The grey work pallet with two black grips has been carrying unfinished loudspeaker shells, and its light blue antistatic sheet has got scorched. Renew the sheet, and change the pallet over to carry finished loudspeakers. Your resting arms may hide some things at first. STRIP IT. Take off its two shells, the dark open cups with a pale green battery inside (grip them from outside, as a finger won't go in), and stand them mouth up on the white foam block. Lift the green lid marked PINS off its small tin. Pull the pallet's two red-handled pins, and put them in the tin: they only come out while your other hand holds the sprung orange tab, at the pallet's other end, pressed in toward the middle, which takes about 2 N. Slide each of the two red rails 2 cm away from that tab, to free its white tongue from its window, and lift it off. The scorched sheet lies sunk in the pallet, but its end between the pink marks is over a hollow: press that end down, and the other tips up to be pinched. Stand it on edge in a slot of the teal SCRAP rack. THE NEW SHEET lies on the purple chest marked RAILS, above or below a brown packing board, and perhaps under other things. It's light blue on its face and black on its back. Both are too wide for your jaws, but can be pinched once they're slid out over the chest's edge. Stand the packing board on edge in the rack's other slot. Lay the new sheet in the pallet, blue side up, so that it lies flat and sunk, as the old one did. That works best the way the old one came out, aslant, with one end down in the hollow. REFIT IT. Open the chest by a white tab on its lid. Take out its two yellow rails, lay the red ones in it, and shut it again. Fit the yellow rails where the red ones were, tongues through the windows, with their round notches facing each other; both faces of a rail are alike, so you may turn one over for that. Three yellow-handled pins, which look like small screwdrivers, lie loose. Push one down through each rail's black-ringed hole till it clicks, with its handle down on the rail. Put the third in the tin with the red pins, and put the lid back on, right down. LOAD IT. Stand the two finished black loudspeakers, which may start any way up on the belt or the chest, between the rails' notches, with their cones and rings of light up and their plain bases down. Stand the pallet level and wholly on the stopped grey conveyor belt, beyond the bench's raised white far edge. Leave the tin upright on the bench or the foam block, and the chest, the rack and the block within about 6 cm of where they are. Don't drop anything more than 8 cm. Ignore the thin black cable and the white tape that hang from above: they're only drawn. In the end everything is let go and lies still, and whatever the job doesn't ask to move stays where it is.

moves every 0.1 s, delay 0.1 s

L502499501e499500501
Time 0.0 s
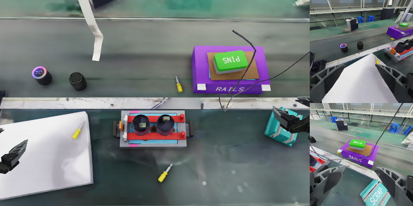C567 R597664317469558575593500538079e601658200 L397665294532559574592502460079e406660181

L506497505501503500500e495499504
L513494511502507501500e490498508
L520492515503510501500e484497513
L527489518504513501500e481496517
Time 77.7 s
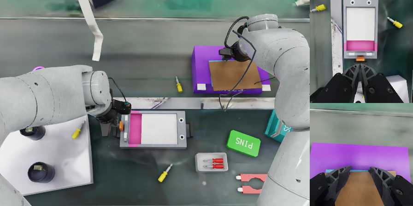C567 R573692374501594534600499500050e567590287 L466689311514599500499500400000e434562266

R499489492
R501481500
R501475507
R501474508e505494494
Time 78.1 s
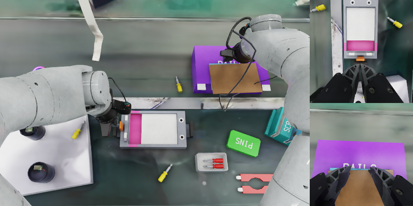C567 R573688372501594533600500499050e569586284 L466689311514599500499500400000e434562266

R500483506e506496495
R499493503
hold
hold
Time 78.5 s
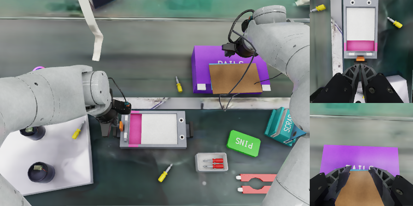C567 R573683373501594534600500499050e570584283 L466689311514599500499500400000e434562266

R501498501
R501498501
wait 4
R501496499503498496490
R502491497505495493490
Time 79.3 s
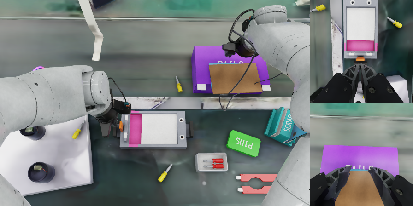C567 R573682373501594535600499499048e570583282 L466689311514599500499500400000e434562266

R505493483509488485494
R510495472514483478500
R511499459515480474500
R513499456517479472500
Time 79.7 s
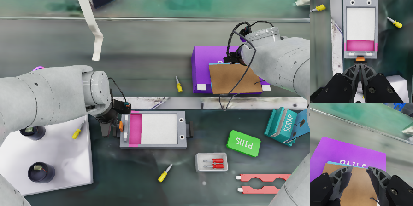C567 R577680368515583554595472515041e569574275 L466689311514599500499500400000e434562266

R513502453516479472500
R514503452515479472500
R516504452516479472500
R517507452515480471500
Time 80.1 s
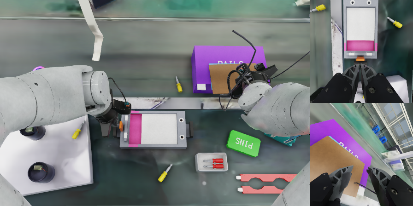C567 R583677353522553582567431527041e564570272 L466689311514599500499500400000e434562266

R517515454514480471500
R515519458514479470500
R511530468515479471500e612569489
R508539477516480472500e655575441
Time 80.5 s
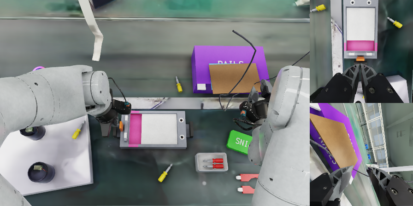C567 R587679340511526596527406522041e564586284 L466689311514599500499500400000e434562266

R510527487518486480500e623566437
R514517491516492484500e574556451
R515511494506500494500
R502504499
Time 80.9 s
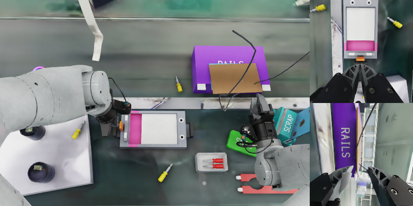C567 R589689335496507600500400507041e600606270 L466689311514599500499500400000e434562266

hold
hold
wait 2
R500500506
R500501512
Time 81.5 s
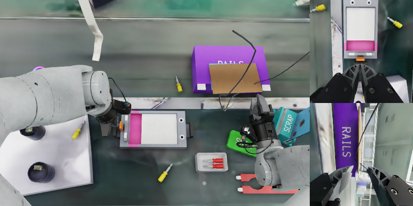C567 R589689336496507600500400507041e601607269 L466689311514599500499500400000e434562266

R500501520e508504490
R499502524e511506487
R503498522
R500499517
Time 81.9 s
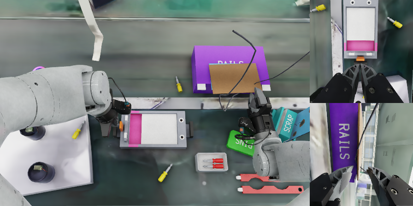C567 R589690343496507600499400507041e603609267 L466689311514599500499500400000e434562266

R500501508500501500460e505504494
R499501503500500500460e506503492
R502500500500501501474
R501500500500500500493
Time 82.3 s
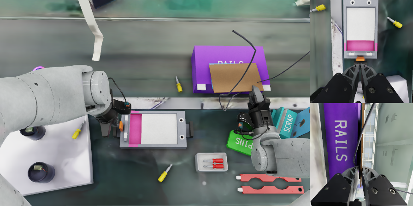C567 R589690346497506600499400506007e605610266 L466689311514599500499500400000e434562266

R500499500500500500495
R500499500500500500495
R500499501500500500495
hold
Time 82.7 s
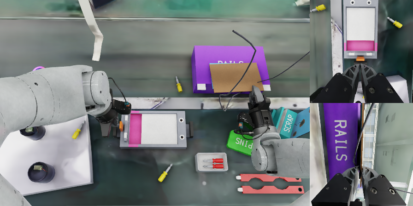C567 R589690346497507600499400507006e605609265 L466689311514599500499500400000e434562266

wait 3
R499493497
R499485495
R501473491495507502494e509473472
R504465489490514503494e507460464
R503457489486524506494
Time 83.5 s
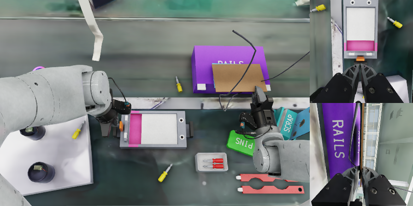C567 R590685343504514599501401514006e606602259 L466689311514599500499500400000e434562266

R503456489482529506494
R497454490482529508494
R497452492482529509494
R496453494484529512494e478464495
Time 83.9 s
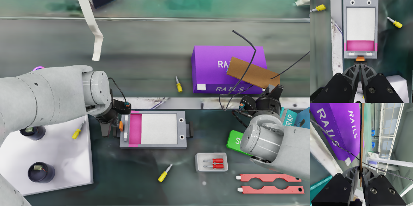C567 R594672335543545578522411540006e604586248 L466689311514599500499500400000e434562266

R498453496487530514494e465455504
R505465487487531515494e463458502
R508474480489532517494
R512485474492532519494
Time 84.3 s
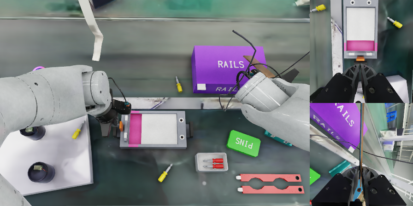C567 R595660328557572540559430541006e593572247 L466689311514599500499500400000e434562266

R514493471495532521494e477477489
R516499469495532521494e476479491
R519500470495533520494
R516509472499533521494
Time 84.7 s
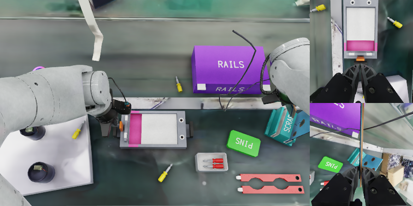C567 R599660315541591507590459512006e585564244 L466689311514599500499500400000e434562266

R516515474504533521494e493494493
R513521477506531521494e497496494
R514521478505529518494
R509516484503520513494
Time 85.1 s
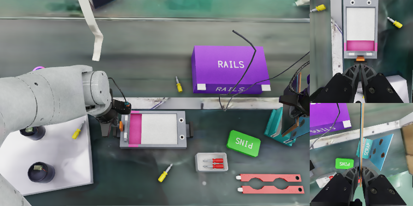C567 R603666305511599499594490468006e583561242 L466689311514599500499500400000e434562266

R506511490502513508494
R502505497501506504494e493497506
R502502498e491496507
R503500498
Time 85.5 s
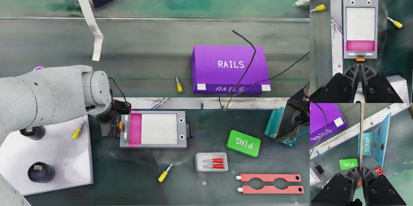C567 R605670302499600501588501453006e584562241 L466689311514599500499500400000e434562266

hold
hold
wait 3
R497502494
R494503488
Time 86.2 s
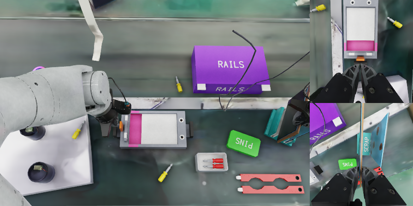C567 R605670302500600500588500453006e583561242 L466689311514599500499500400000e434562266

R493506487e487492499
R494507489e485492504
R497510492
R499513496
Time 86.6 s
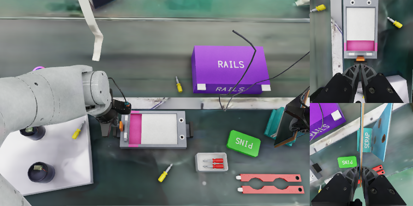C567 R603673298500600500588500453006e579560242 L466689311514599500499500400000e434562266

R500518498
R499523498e499505517
R499522498e497504519
R499520497
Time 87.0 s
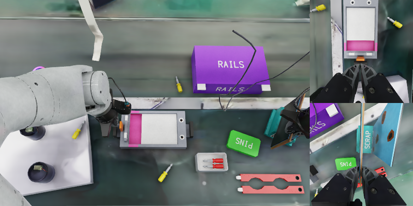C567 R603680298500600501588500453006e580561246 L466689311514599500499500400000e434562266

R499513498
R499509497
R499505498500500500514
R500503498500500500508
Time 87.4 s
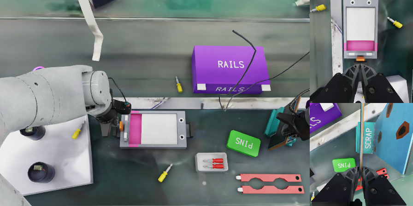C567 R603684297500600500588500453007e580562249 L466689311514599500499500400000e434562266

R500501499499500500506
hold
hold
hold
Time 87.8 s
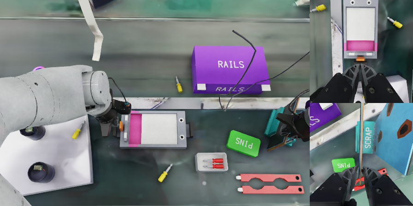C567 R603685297500600500588500453015e580562249 L466689311514599500499500400000e434562266

R500498500
R500496501
R501494503
R502493504
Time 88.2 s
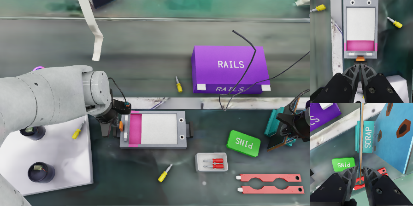C567 R603684297500600499588500453015e580562249 L466689311514599500499500400000e434562266

R501496503501500500485e493497503
R500498502501500500485e494498503
hold
hold
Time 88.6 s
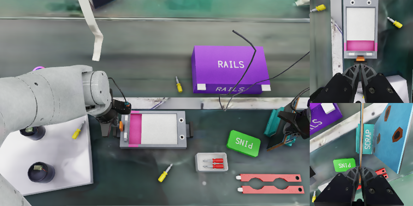C567 R603682298500600500588500453003e578562250 L466689311514599500499500400000e434562266

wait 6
R502500503
R505500507
R507500512
R508500514
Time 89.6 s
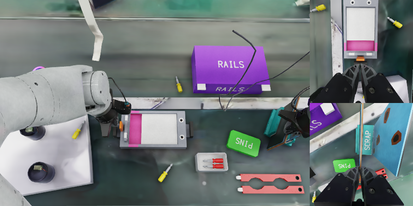C567 R604682299500600500588500453003e579562251 L466689311514599500499500400000e434562266

R508500514
R507500513e496505514
R507500512e495504514
R507500511
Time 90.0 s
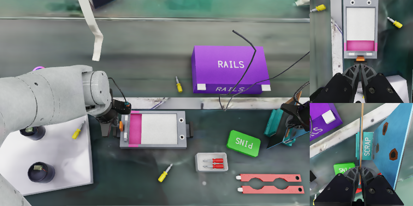C567 R607682304500600500588500453003e579564255 L466689311514599500499500400000e434562266

R504500507500500500520
R502500504500500500520
R500500501500500500515
hold
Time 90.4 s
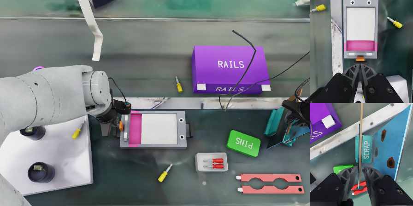C567 R608682306500600500588499453021e578565257 L466689311514599500499500400000e434562266

hold
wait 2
R498492497
R496485494
R493482485510495502500
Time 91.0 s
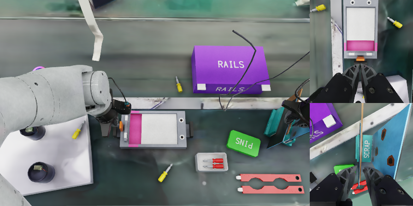C567 R608681306500600500588500453022e578564254 L466689311514599500499500400000e434562266

R491484477521491505500e511483431
R484486468530488510500e518492403
R483485463535485510500
R480486463537485512500
